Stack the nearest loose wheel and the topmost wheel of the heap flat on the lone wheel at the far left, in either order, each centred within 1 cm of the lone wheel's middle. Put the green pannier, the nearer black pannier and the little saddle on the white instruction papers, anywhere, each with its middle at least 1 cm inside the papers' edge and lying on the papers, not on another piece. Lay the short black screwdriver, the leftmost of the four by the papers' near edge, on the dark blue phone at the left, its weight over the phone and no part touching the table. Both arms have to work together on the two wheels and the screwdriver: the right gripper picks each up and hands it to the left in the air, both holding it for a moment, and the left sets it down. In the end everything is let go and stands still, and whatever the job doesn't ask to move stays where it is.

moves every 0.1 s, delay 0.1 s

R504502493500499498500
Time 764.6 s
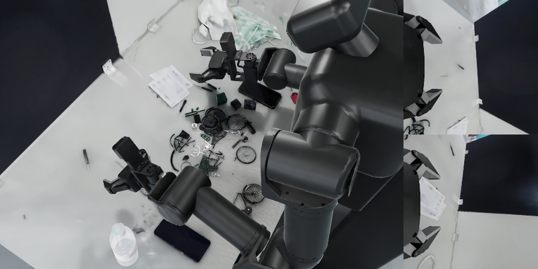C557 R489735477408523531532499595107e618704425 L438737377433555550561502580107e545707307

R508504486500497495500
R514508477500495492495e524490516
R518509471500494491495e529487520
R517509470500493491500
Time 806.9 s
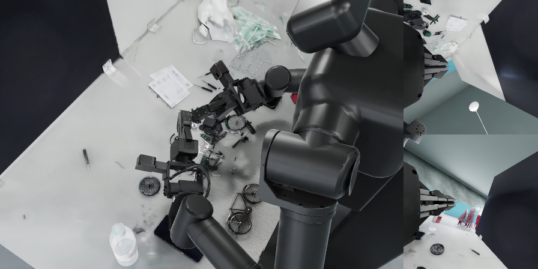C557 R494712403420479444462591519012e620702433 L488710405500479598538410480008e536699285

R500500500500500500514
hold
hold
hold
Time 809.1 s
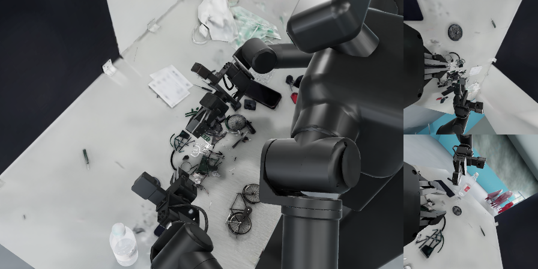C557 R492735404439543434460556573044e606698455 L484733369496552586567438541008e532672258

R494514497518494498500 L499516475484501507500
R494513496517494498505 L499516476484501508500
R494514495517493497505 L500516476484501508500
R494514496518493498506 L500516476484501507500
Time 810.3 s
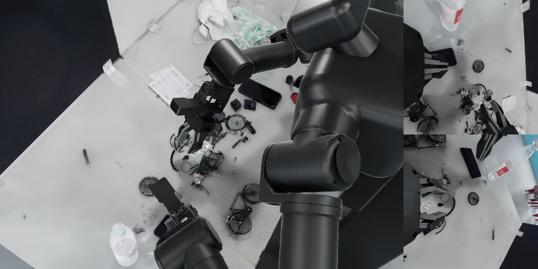C557 R486751402457582464446508584052e580697457 L482750343477587543579491561008e528663254

R498505499505498499500 L500504495496501502500
R500503499503499500500 L500502496497501501500
R499503500504499500500 L500502496497500501500
R500504499505499499500 L499503495497500502500
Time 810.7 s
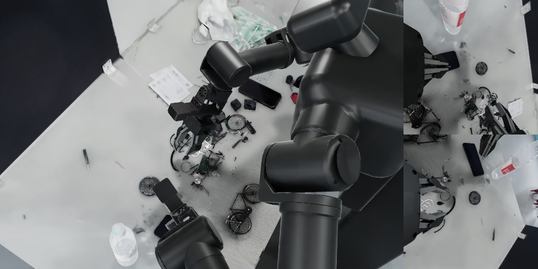C557 R485753402458585468444503583052e577696456 L482752341475589538579496561008e527663254

R499504498504498499500 L500504495496501502500
R499503499e493496504 L501502497
Re496496504
R500501502
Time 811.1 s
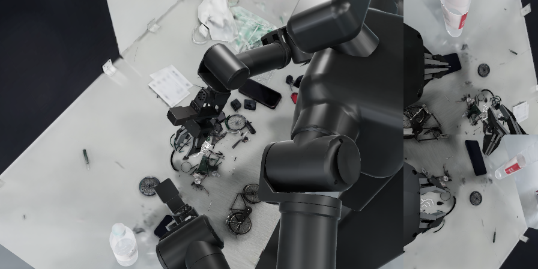C557 R485754401459586471443501582052e574696455 L482753339473590534579500561008e527663255

hold
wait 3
R501505500500502500494 L500505500
R500509501500505500494 L500509501
R501518500500508500489 L501516501
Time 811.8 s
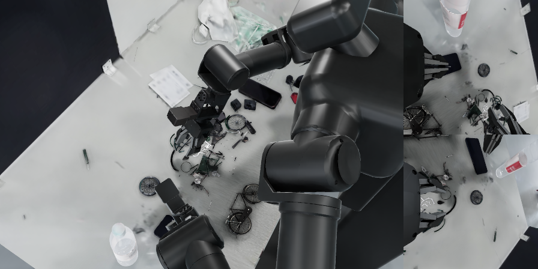C557 R485755402458587472444500583049e575696455 L481754339473590534579501561008e527664255

R500523500500510500489 L500521501
R503524499499508499489 L501521501
R501519500499506499489 L501518501
R500514501500503500489 L501513501
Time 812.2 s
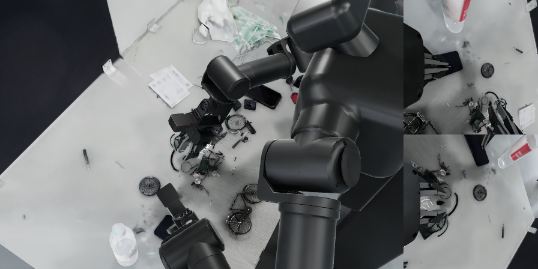C557 R485764402456587477454500589035e578699450 L481761339473590534580501561008e527668257

R500510499500501500490 L501510500
R501507499500500500494e497498504 L500507501
R500505499e497497504 L500505501
R499502502501500500489 L500502501501499500518
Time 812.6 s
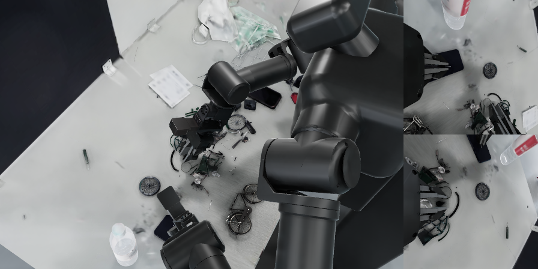C557 R486768402455587478456500590024e579700449 L481765339473590534579501561008e528670258

R499500501500500500494 L500501500501499499518
R499499500500500500489 L501501499500500499513
R499500501500500500491
R499500501500500500492
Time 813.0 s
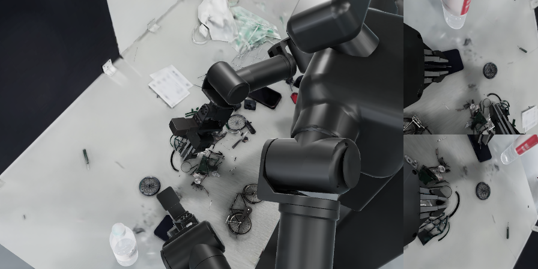C557 R485768402455587478456500590013e578700450 L482765339473590534579500561025e528671258

R500500500500500500493
R500500500500500500495
R500500500500500500495
R500494500500500500504 L500495500
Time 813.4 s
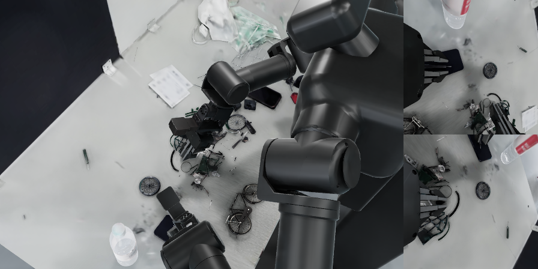C557 R485768402455587478456500590012e578699450 L482765339473590535579500561025e528670258

R500489500 L500488500
R499479500 L500475500500500501538
R499473500 L500467500500500501538
R497478500 L499470500500500500540
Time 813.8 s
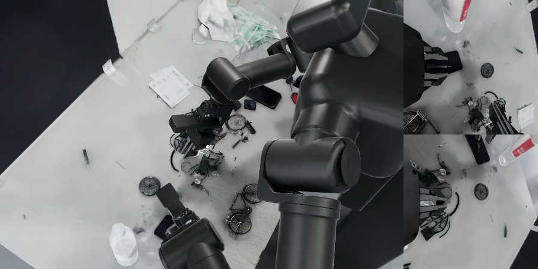C557 R486763402456587478456500590012e578699450 L482758339473590534579500561047e527667256

R497487499 L499478500500500500524
R499493500 L499483500500500501513e505496497
R499494499e496496507 L500487500e506498498
R499495500e495495508 L501489500
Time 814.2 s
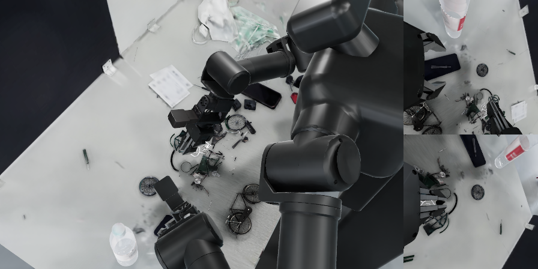C557 R486758402455587478456500590012e578699450 L481750339473590534579500561079e527663254

R498497503 L500492500
L500493500
L500493500
L501492500
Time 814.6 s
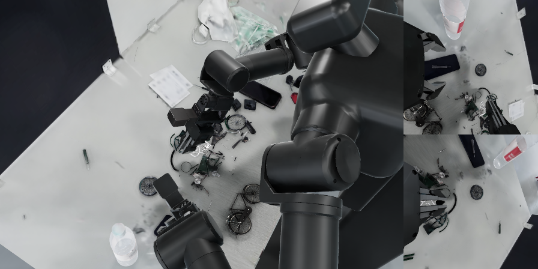C557 R485757402455587478456500590012e576698452 L481747339473590534579500561080e528662254

L501492500
Re496495507 L500495500
Re496496507
R499500503
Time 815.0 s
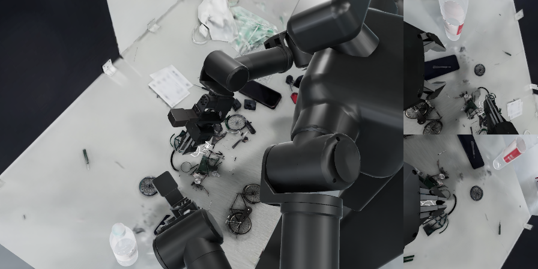C557 R485757402455587478456500590012e576697453 L481744339473590534579501561080e528661253

hold
hold
hold
hold
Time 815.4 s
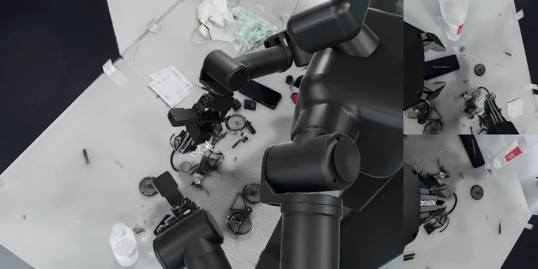C557 R485757402455587478456500590012e576697453 L481744339473590534579500561080e528661253

hold
hold
hold
R497500508500503500500
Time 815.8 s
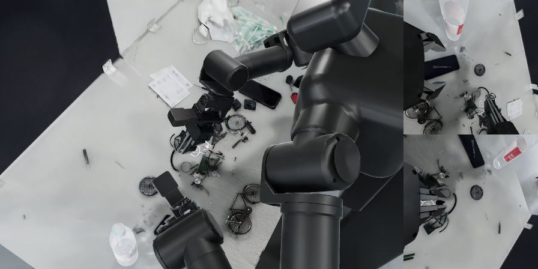C557 R485756402455587478456500590012e576697454 L481744339473590534579500561080e528661253

R495500516500505500500
R491499527500508500500
R490499533500511500500
R490499534500511500500
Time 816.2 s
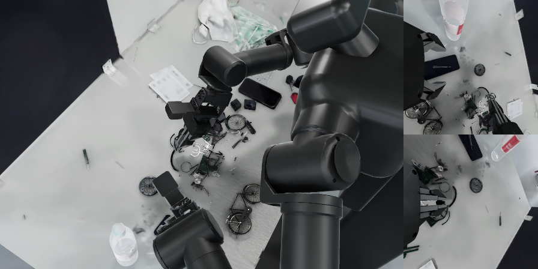C557 R482756410453586482464500593012e576697455 L481744339473590534579500561080e528661253

R491500533500510499500e500496507
R489499535500511499500e498495508
R486498538500511500500
R491498524500507500500
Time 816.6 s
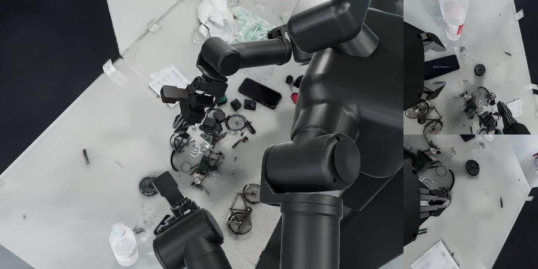C557 R478756423452587489478500598012e577696457 L481744339473590534579500561080e528661253

R492499524500508500500
R490498529500510500500
R488498536500511500500
R492499522499507500500
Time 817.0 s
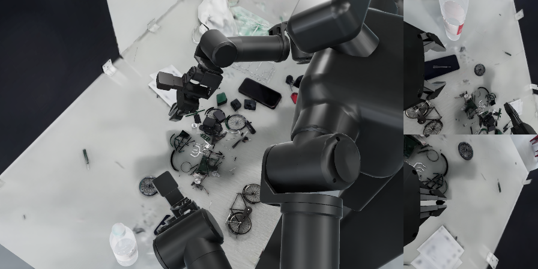C557 R475755435451587496491499600012e576695457 L481744339473590534579500561080e528661253

R492498523500507500500
R490498528500509500500
R487497535500511501500
R491498523499508501500
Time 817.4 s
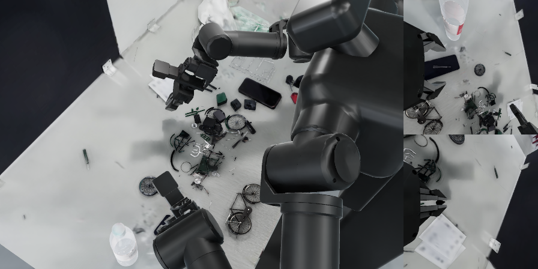C557 R471755446450587502503499600012e574694458 L481744339473590534579500561080e528661253

R492498523499508500500e494494505
R490498529500510500500e490493506
R488497538501511500500
R492499523500507500500
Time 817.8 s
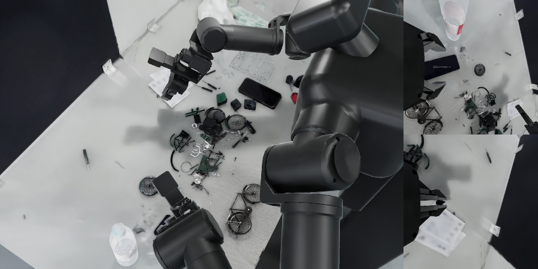C557 R467754458451587508516499599012e571692459 L481744339473590534579500561080e528661253

R491498522500507500500
R489499528499509500500
R487497537500511500500
R492498523500507500500
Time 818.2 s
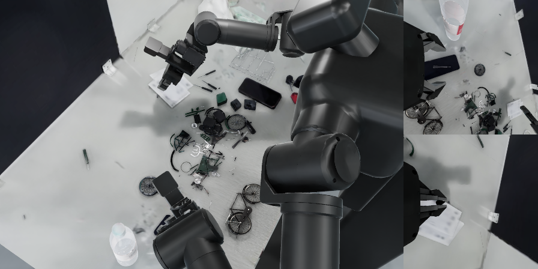C557 R463754469452587514527500596012e567690460 L481744339473590534579500561080e528661253

R492504521500506501500
R490511527500507500500
R493509524500505499500
R494512515
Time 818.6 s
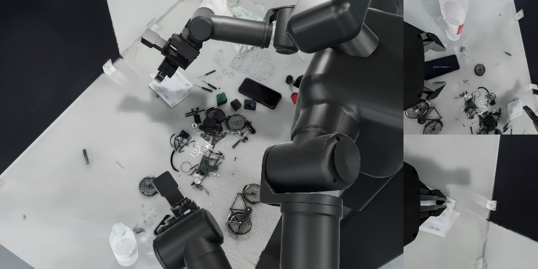C557 R460756479454587518537500593012e563687460 L481744339473590534579500561080e528661253

R495520513500501500500
R499521507
R500517502
R499511499
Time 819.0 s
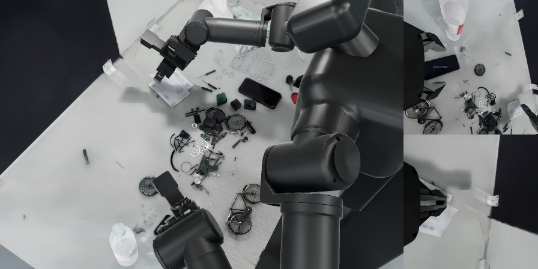C557 R458763484454587519538500592012e559685460 L481744339473590534579500561080e528661253

R500507499
R499503499500500500515
R500501499500500500515
R500500499500500500511
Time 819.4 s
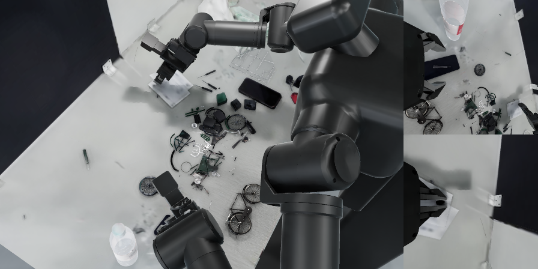C557 R458765484454587519538500592020e558685459 L481744339473590534579500561080e528661253

hold
hold
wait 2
R500492499
R500484499
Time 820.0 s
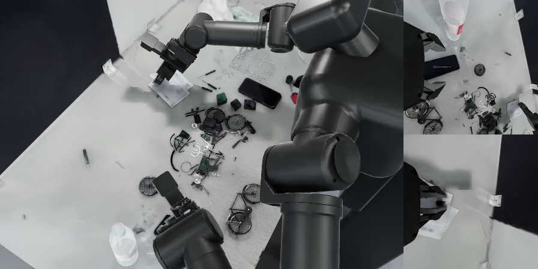C557 R459765484454587519538500592026e559685460 L481744339473590534579500561080e528661253

R507475498500497501508e516499515
R515472495500494501508e525501520
R526482494501489500513
R531492488500487500510
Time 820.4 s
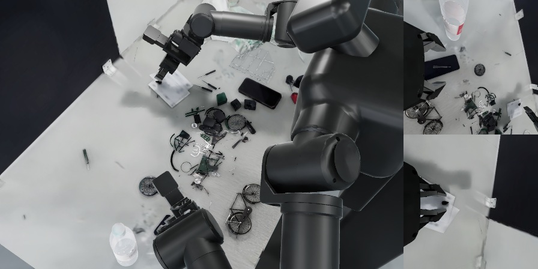C557 R462755482452586516532500595034e565685465 L481744339473590534579500561080e528661253

R532498490501489499506
R531500487500489499509
R533500486500487500508
R535502487500487499506
